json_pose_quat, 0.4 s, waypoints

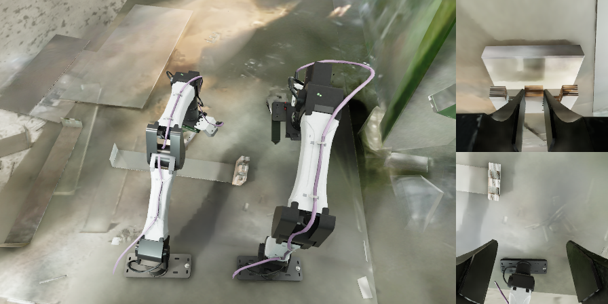R 279 -211 302, 46 2 -89, 0 -100 -2, 87. L 492 134 77, -1 0 -100, -89 45 1, 22. Camera -192 -24 925, 56 -1 -83, 2 -100 2
{"right": {"position": [0.279, -0.211, 0.302], "rotation": [0.009, -0.972, 0.002, -0.237], "gripper": 0.087}, "left": {"position": [0.492, 0.134, 0.077], "rotation": [0.005, 0.526, -0.850, -0.002], "gripper": 0.022}}

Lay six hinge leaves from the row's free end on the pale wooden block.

{"left": {"position": [0.492, 0.134, 0.059], "rotation": [0.007, 0.525, -0.851, -0.004], "gripper": 0.000}}
